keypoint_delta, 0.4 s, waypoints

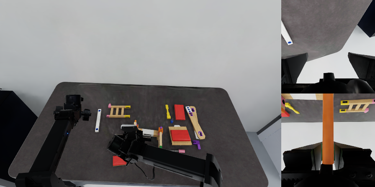R -20 679 357, 9 48 88, -100 1 10, 12. L -361 685 447, -44 73 53, -89 -42 -16, 86. Camera 886, 1 75 66, 100 -2 0

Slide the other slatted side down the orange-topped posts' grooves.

R499508499488499502511499500 L500500500496498499504502501
